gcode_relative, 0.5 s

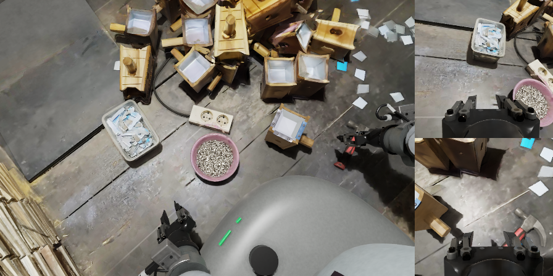R 101 -432 114, 30 -9 -95, -58 -81 -10, 54. L 336 68 194, 54 -22 -81, -11 -98 19, 35. Camera 262 9 1012, 15 -17 -97, -74 -68 0

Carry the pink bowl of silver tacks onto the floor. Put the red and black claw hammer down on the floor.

T1 G91 G1 X-17.7 Y-20.7 Z-11.5 A1.9 B3.9 C-14.6 S55.4
T2 G91 G1 X9.3 Y-53.3 Z-29.5 A-3.2 B9.3 C0.2 S34.1
